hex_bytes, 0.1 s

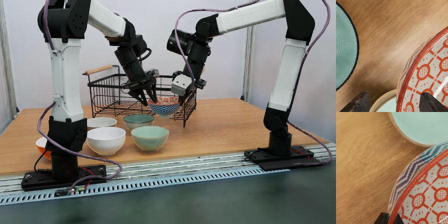R 44 230 952, -30 95 8, -91 -31 26, 3. L -60 235 993, 43 90 8, 84 -37 -40, 37. Camera 371, 0 26 96, 100 0 0

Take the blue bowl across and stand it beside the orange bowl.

800800800800800800FFF800800800800800800FFF
